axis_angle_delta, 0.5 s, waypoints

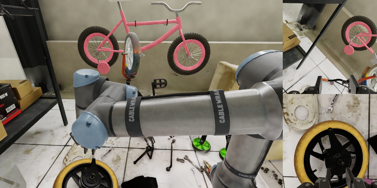R 309 121 250, 1 12 -99, -25 -96 -12, 28. L 444 283 736, 84 4 -55, 38 -76 52, 48. Camera -127 -11 705, 88 -15 -45, -17 -99 0

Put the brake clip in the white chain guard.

right position: 8.6 -17.4 0.1; rotation: -0.05 0.07 -1.00 34.7; gripper: 2.8
